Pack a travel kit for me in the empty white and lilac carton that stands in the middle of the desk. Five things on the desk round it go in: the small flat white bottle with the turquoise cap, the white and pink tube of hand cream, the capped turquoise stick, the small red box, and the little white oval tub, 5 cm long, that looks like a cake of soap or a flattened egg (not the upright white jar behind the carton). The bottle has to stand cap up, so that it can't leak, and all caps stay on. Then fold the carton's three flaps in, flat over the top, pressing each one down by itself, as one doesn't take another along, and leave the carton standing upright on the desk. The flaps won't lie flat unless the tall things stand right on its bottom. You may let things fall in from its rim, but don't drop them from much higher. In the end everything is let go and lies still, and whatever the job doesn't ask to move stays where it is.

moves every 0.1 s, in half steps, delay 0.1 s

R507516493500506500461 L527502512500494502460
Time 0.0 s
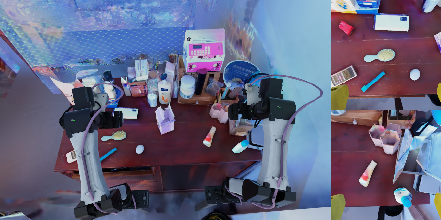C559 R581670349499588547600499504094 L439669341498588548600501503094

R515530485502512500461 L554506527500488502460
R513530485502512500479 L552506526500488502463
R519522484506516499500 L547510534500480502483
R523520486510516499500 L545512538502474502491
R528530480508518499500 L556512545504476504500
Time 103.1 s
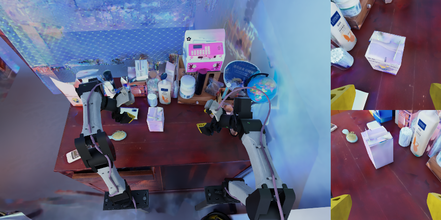C559 R539686351425552542550501587080 L462689363574566515522498402080

hold
hold
hold
hold
hold
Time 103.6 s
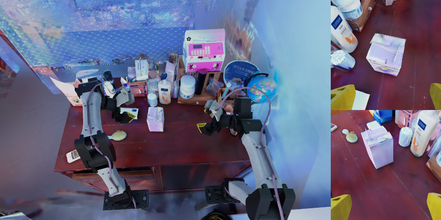C559 R539686351425552542550501587080 L462688364574565516522499402080

hold
hold
hold
hold
hold
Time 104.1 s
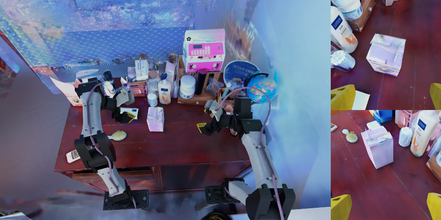C559 R539686351425552542550501587080 L462688364574565516522499402080

hold
hold
hold
hold
hold
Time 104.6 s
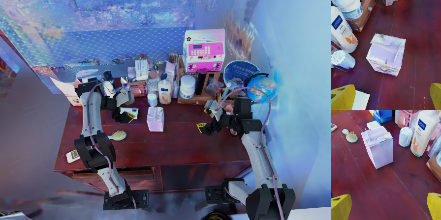C559 R539686351425552542550501587080 L462688364574565516522499402080

done
